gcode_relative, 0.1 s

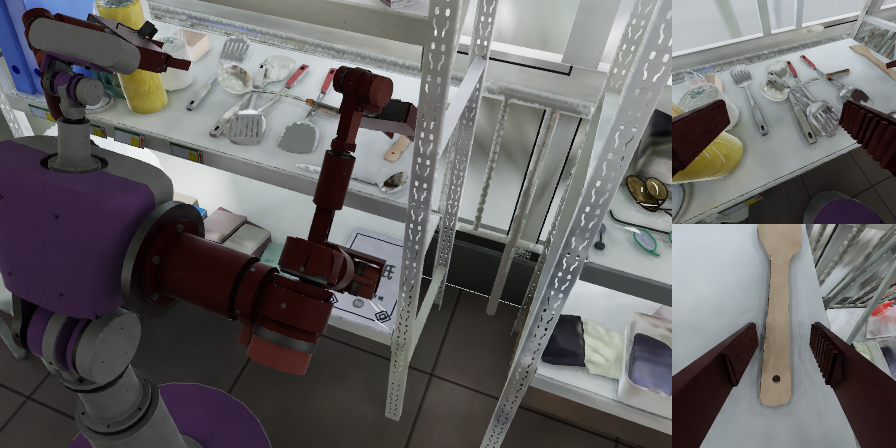R 724 -313 40, 60 -23 -77, -11 -97 20, 45. L 578 179 204, 78 -26 -57, -35 -94 -5, 92. Base. Head 0 46. Camera -343 -620 867, 64 28 -71, 40 -92 0

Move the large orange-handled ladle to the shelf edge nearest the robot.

T1 G91 G1 X-5.9 Y13.5 Z8.2 A0.2 B0.1 C0.8 S45.0
